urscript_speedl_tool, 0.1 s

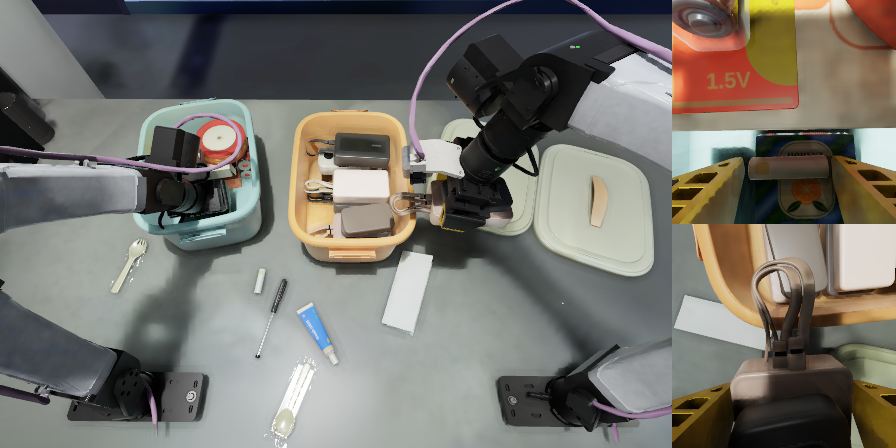R 173 430 286, -21 98 5, 8 -4 100, 73. L -281 578 379, -9 86 49, 98 -1 21, 60. Camera 608, 0 87 49, 100 0 0

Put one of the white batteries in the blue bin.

speedl(in_tool([-0.274, -0.041, -0.073, -0.11, -0.04, 0.49]), a=5) # right
rq_move(167) # right
speedl(in_tool([0.049, 0.004, -0.081, 0.00, 0.00, 0.00]), a=5) # left
rq_move(95) # left
